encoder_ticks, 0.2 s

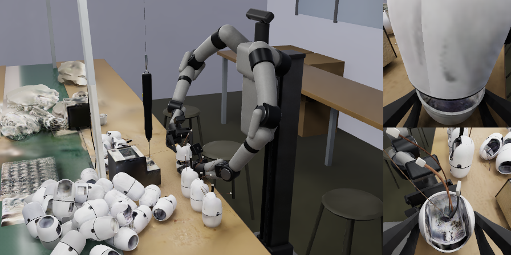R joints -38 51 -75 -100 30 -10 -32, 339 15 110, 1 89 -46, 100 -3 -4, 67. L joints -25 43 -83 -76 31 -43 -8, 335 23 27, 40 -89 -23, -91 -41 0, 68. Camera 930 1692 857, -33 -88 -34, -94 35 0
1613,2623,1190,905,2390,1933,1686,67,1759,2534,1105,1186,2404,1564,1958,68

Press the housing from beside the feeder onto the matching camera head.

1627,2616,1194,921,2383,1918,1684,57,1759,2534,1105,1186,2404,1564,1958,60
